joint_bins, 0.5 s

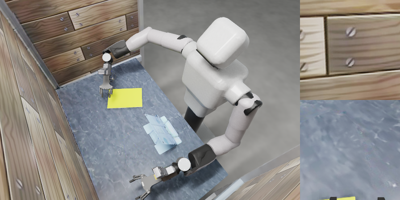R joints 41 70 -66 -54 61 -15 64, 469 -398 89, 47 72 -51, 83 -56 -3, 43. L joints 0 11 3 -102 -12 26 -3, 570 218 136, 95 -14 -27, -14 -99 2, 70. Camera 570 357 1075, -29 -48 -83, -86 51 0

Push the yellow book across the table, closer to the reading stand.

130 125 126 138 113 119 117 158 128 128 128 128 128 128 128 255
